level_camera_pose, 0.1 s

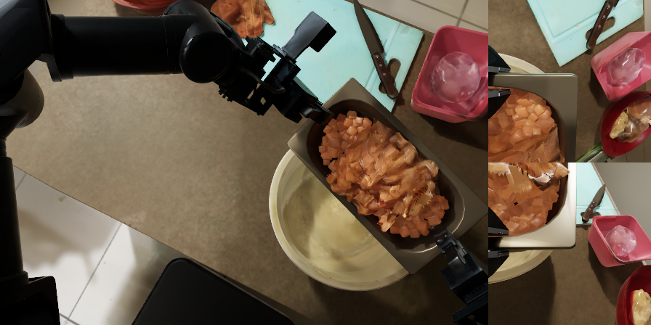R 354 689 36, 4 73 68, 75 43 -50, 16. L 147 693 275, 69 72 -5, 41 -45 -80, 17. Camera 902, 0 97 25, 100 0 0
R588672259504573568575543450016 L537673319569572495541455420017

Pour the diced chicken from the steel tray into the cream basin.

R590670259506570571576542451000 L539671319572569496539456419000
